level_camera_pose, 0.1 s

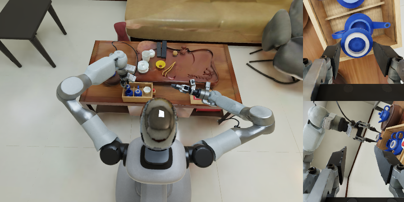R 151 969 631, -96 -8 28, 1 94 33, 39. L -177 1065 686, 2 100 1, -29 2 -96, 44. Camera 1176, 1 88 47, 100 -1 0
R538742408404492528501594533039 L456766421502600501471502404044

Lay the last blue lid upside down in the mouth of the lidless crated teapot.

R538742408404492528501594533040 L457769420502600501470501405038
